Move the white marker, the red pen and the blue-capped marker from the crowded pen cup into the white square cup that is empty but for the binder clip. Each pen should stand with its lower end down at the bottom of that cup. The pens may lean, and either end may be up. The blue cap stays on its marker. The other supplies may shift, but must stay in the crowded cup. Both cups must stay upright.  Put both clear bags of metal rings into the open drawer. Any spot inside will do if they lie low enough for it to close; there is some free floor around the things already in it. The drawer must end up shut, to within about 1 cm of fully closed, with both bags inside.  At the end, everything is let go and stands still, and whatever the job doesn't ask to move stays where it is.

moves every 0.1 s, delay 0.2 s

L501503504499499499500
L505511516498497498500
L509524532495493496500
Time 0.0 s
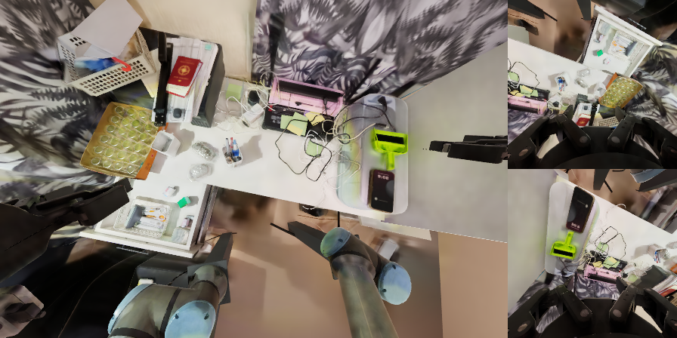C578 R614577283492588547401499483088 L435575257493588547401500485087

L514539548492490494500
L518556559489487492500
L521570565488484491500
L522584565487482491500
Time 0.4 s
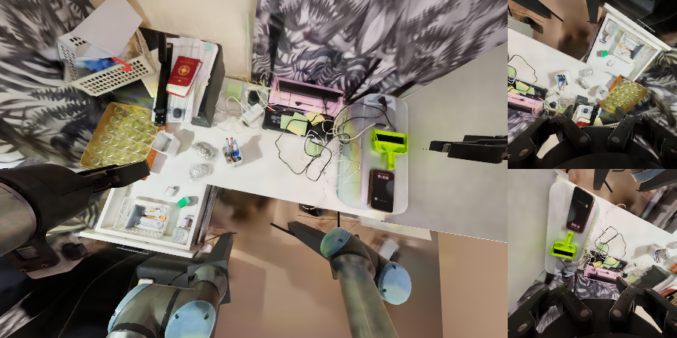C578 R614577283492588547401499483088 L438585269494591540403504476087

L522596562486480492500
L521604556485480493500
L519608546485480494500
L517608535486481495500
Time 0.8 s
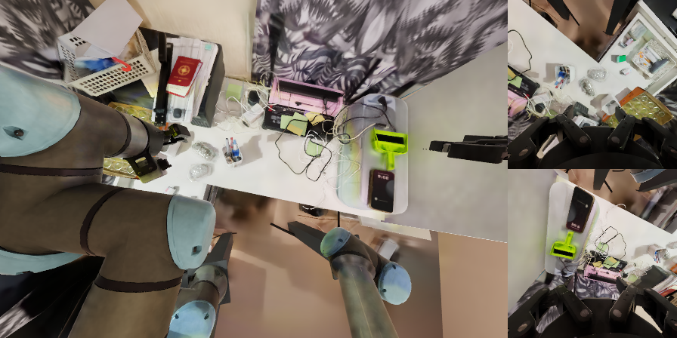C578 R614577283492588547401499483088 L446621294497598521413508451087

L514601524488482496500
L510587515490484498500
L508567508492488499500
L505542504495493499500
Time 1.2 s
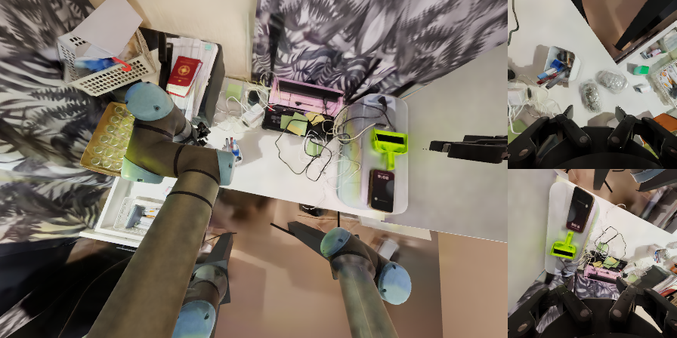C578 R614577283492588547401499483088 L451653304499600506426503433087

L503519502498497499500
L501505501
hold
hold
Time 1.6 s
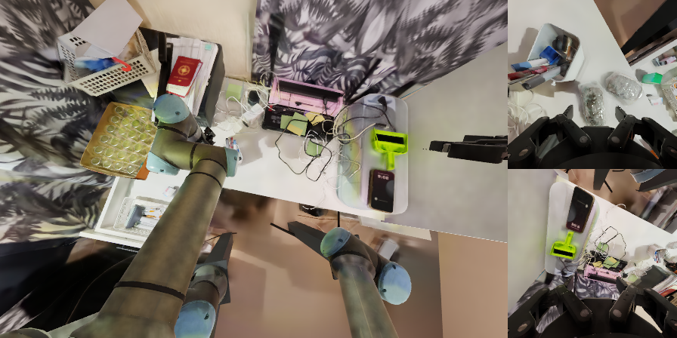C578 R614577283492588547401499483088 L452668305500600500432500427087

hold
L500506500499500500488
L500512500499500500488
L500517500499500500489
L500512500
